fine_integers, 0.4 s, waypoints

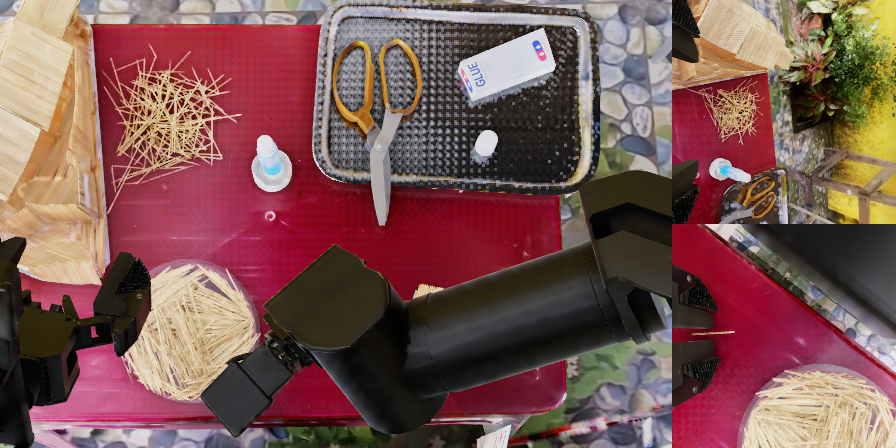R 303 12 16, 0 0 -100, 74 67 0, 11. L 367 226 236, 78 -13 -61, -16 -99 1, 82. Camera 175 4 1108, 23 0 -97, -1 -100 0
30338,1228,1554,-12764,-28688,-1,1121,36712,22554,23567,27413,-2077,13521,8240

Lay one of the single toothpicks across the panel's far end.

30424,1383,1353,-12857,-28667,-60,1058,36712,22554,23567,27413,-2077,13521,8240
